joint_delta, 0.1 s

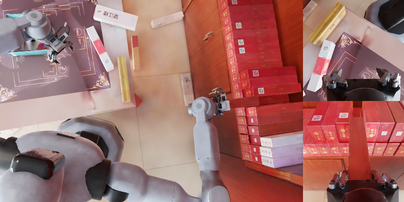R joints -27 1 -19 102 135 3 70, 418 -658 411, 25 -62 -75, -93 -38 0, 47. L joints -34 -40 79 -94 -18 10 70, 449 172 360, -11 -19 -98, -87 50 0, 85. Camera 193 -145 1573, 13 -12 -98, 24 -96 15

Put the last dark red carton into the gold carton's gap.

R516533510424483458498485 L500500500500500500500501
